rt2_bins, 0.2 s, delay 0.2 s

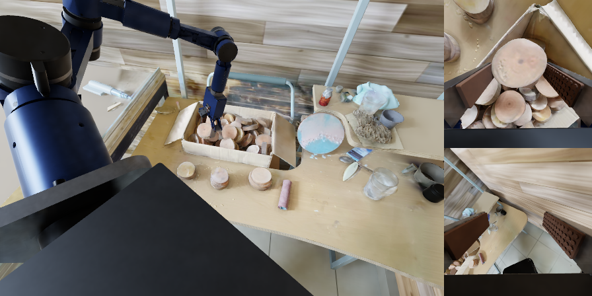R 325 -510 480, 77 -1 -64, -35 -85 -40, 75. L 421 490 108, -16 15 -97, 31 95 10, 71. Base. Head 42 50. Camera 8 42 720, 48 43 -77, 67 -74 0

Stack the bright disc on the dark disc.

0 128 128 128 128 128 128 0 89 117 117 128 149 127 63 128 128 128 128 128
